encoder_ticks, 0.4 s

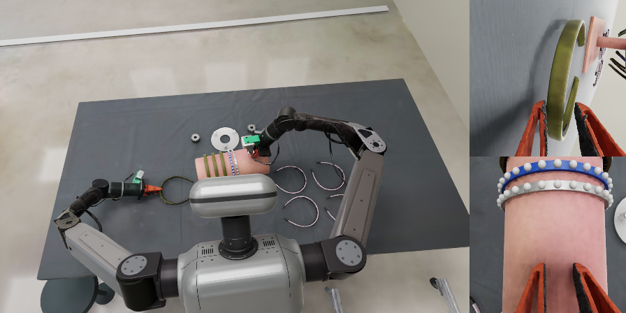R joints 38 145 -76 10 -63 -32, 453 -99 213, -3 48 -87, 99 11 2, 21. L joints -5 129 -117 -68 61 28, 414 321 33, 6 -89 -45, 4 -45 89, 22. Camera -95 10 1200, 48 -3 -88, -10 -99 -2
2485,3695,1184,2159,1334,1689,21,1991,3514,713,1274,2741,2365,22

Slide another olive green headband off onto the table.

2477,3696,1179,2159,1328,1685,22,1900,3414,924,1417,2656,2164,22
